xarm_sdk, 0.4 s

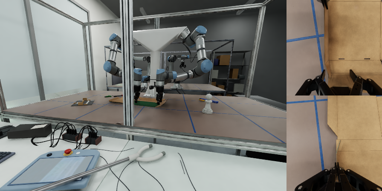R 546 -99 40, -8 -9 -99, -99 16 7, 4. L 541 136 33, 0 0 -100, -99 16 0, 88. Camera 1688 256 341, -95 -23 -20, -24 97 0
right.set_servo_cartesian([546.3, -98.6, 39.5, 176.1, -5.9, -98.6])
right.set_gripper_position(38)
left.set_servo_cartesian([541.0, 135.9, 32.7, -179.7, 0.0, -99.0])
left.set_gripper_position(850)

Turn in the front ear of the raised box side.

right.set_servo_cartesian([546.3, -98.6, 39.6, 176.0, -6.0, -98.6])
right.set_gripper_position(0)
left.set_servo_cartesian([518.5, 130.4, 28.7, -179.5, -0.2, -99.0])
